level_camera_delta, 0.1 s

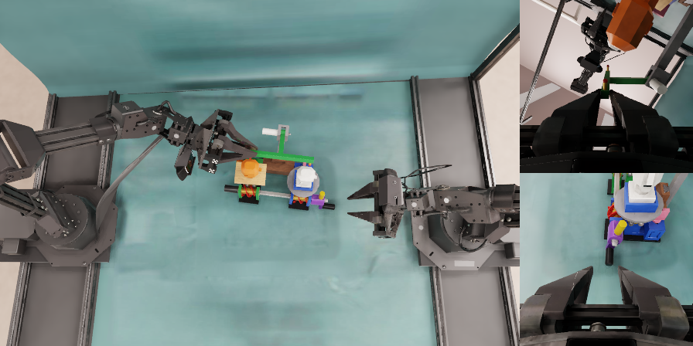R 207 957 199, -80 60 6, 8 1 100, 31. L -30 823 290, 94 24 -25, 12 45 88, 9. Camera 1039, -1 96 28, 100 1 0

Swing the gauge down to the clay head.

L498514493520499498491
